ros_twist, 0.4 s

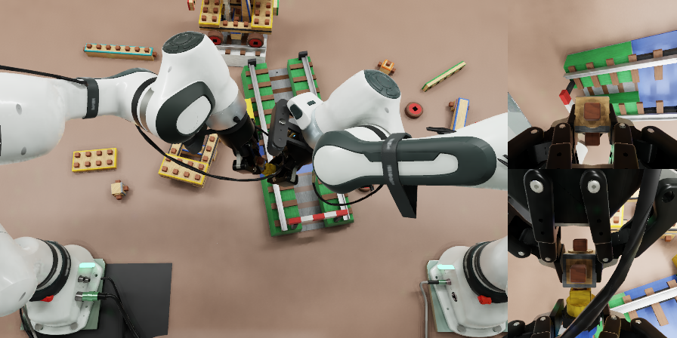R 210 -19 211, -12 48 -87, 97 -12 -20, 45. L 220 20 234, -24 -33 -91, 97 -14 -20, 32. Camera -93 19 1035, 35 1 -94, 0 -100 -1

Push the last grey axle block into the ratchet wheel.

right_twist: {linear: {x: 0.002, y: 0.007, z: 0.008}, angular: {x: 0.03, y: -0.01, z: 0.00}}
right_gripper: {position: 0.005}
left_twist: {linear: {x: -0.007, y: -0.003, z: -0.001}, angular: {x: -0.01, y: -0.05, z: 0.09}}
left_gripper: {position: 0.000}
